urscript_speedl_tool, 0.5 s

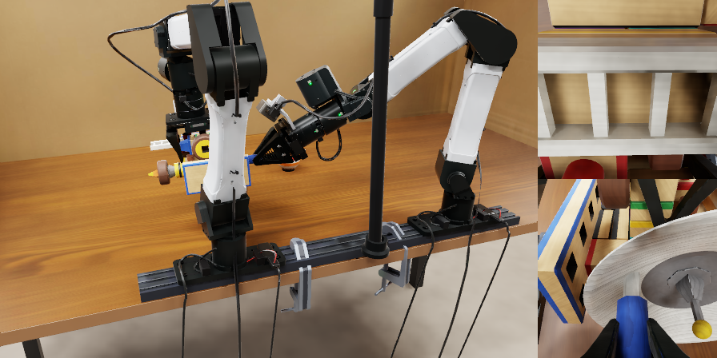R -24 355 915, -86 47 -16, -18 0 98, 17. L -148 350 918, 9 100 1, 98 -9 18, 63. Camera 517, 0 40 92, 100 1 0

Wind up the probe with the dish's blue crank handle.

speedl(in_tool([-0.003, 0.001, 0.001, -0.01, 0.01, 0.00]), a=5) # right
rq_move(255) # right
speedl(in_tool([0.000, 0.004, -0.001, -0.01, 0.00, 0.01]), a=5) # left
rq_move(195) # left
